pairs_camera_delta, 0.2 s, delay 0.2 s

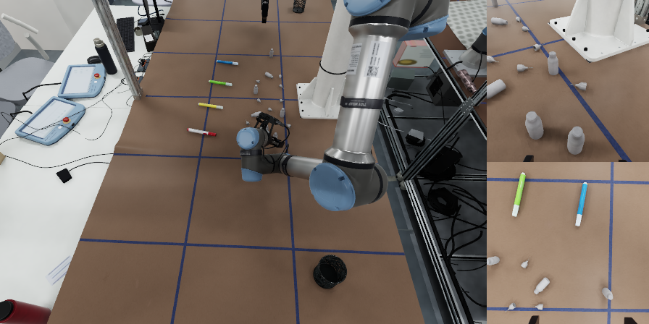R 104 -728 1387, 0 57 82, 4 -82 57, 88. L 126 -109 1237, 38 -8 92, 85 44 -31, 87. Camera 1006, 0 -57 -82

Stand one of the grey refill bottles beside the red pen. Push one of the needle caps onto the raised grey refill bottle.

R: position x=-2 y=+4 z=+0 rotation rx=+0.0 ry=+0.3 rz=+0.5 | L: position x=+1 y=+2 z=+0 rotation rx=+0.1 ry=+0.1 rz=+0.3
